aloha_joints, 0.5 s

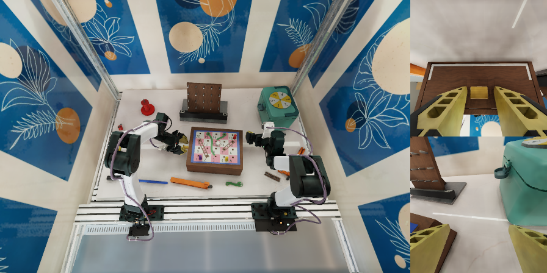R joints 0 88 22 41 -12 3, 381 -273 90, 88 20 -42, 16 -98 -13, 93. L joints -12 110 66 -39 47 -98, 316 108 63, -8 -72 -69, 99 -10 0, 43. Camera -146 7 973, 50 0 -87, -2 -100 -1
[-0.213, 1.916, 1.156, -0.688, 0.812, -1.714, 0.46, -0.004, 1.531, 0.391, 0.707, -0.214, 0.053, 1.00]

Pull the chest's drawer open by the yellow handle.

[-0.217, 1.927, 1.153, -0.681, 0.813, -1.711, 0.47, -0.004, 1.531, 0.391, 0.707, -0.214, 0.053, 1.00]
